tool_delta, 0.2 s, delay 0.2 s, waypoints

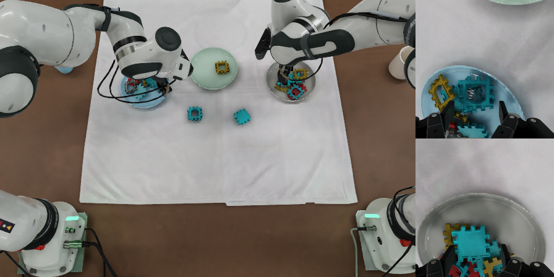R 280 997 611, 21 97 -14, 41 4 91, 65. L -208 991 582, -26 95 18, 49 29 -82, 65. Camera 1031, -2 94 34, 100 2 0

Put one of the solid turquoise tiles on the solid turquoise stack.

R509491510503503497499 L511499509500502500497
